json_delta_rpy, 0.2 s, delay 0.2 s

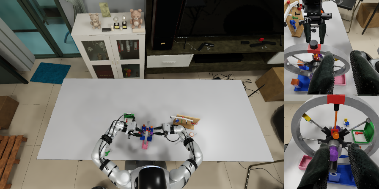R 302 -56 158, 4 97 -25, 100 -4 -1, 23. L 268 41 235, -19 -91 -37, -98 16 12, 20. Camera 28 42 1169, 49 -1 -87, -1 -100 0

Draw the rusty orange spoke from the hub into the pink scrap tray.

{"right": {"position": {"x": 0.0, "y": 0.1, "z": 0.4}, "rotation": {"roll": -0.2, "pitch": -0.1, "yaw": 0.0}, "grip": 0.29}, "left": {"position": {"x": 7.1, "y": -1.5, "z": -0.6}, "rotation": {"roll": 1.2, "pitch": -1.8, "yaw": -0.1}, "grip": 0.33}}
